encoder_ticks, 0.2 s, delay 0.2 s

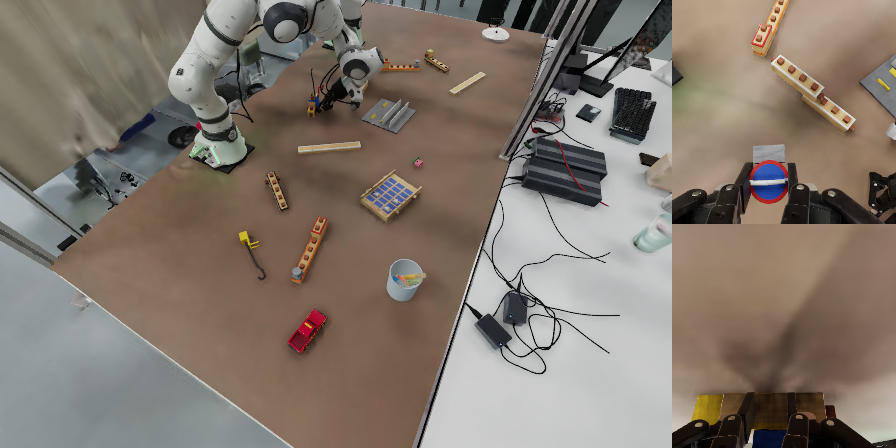R joints 25 45 32 -107 3 109 34, 172 -96 21, -66 -26 -71, 37 -93 0, 31. L joints -54 -5 -35 -126 15 102 -142, 83 104 268, 31 32 -90, 74 -67 2, 32. Camera 850 -1135 850, -29 50 -82, 87 49 -1
2338,2565,2413,831,2085,3284,2437,31,1428,1993,1646,618,2220,3206,432,32

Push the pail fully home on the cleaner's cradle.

2338,2566,2413,832,2085,3284,2437,32,1408,2114,1621,690,2277,3221,410,0
